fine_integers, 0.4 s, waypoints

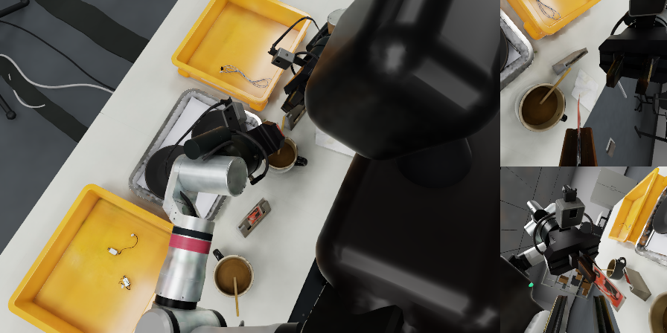R 239 -192 215, 16 98 8, 35 2 -94, 24. L 246 -102 200, -19 -72 -67, -52 -50 69, 2. Camera 143 203 959, 14 -28 -95, -89 -45 0
23941,-19225,21479,-14981,-1417,-4052,2419,24570,-10173,20024,21854,-7207,629,192

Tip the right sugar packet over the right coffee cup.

23978,-18749,21463,-14985,-1367,-4041,2420,25295,-9085,21798,17522,-4892,1213,0
